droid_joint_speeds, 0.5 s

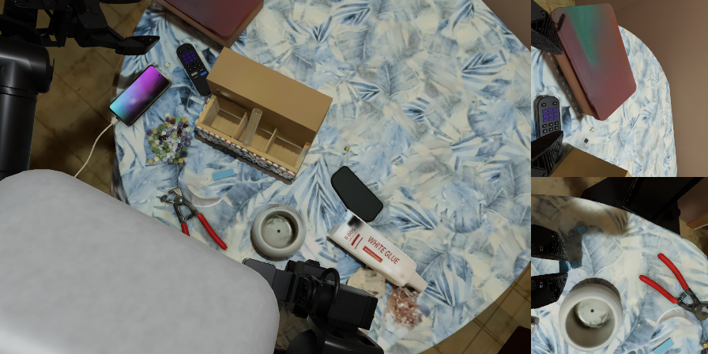R joints 9 -38 40 -141 63 31 98, 176 -101 115, -11 21 -97, 89 45 0, 15. L joints 14 10 43 -110 -13 29 -67, 383 456 140, 77 -29 -57, -36 -93 -1, 92. Camera 187 -37 917, 13 12 -98, 67 -74 0

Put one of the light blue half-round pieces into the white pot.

[-0.46, 0.24, 0.32, 0.34, 0.01, 0.09, 0.06, 1.00, 0.00, 0.00, 0.00, 0.00, 0.00, 0.00, 0.00, 0.00]
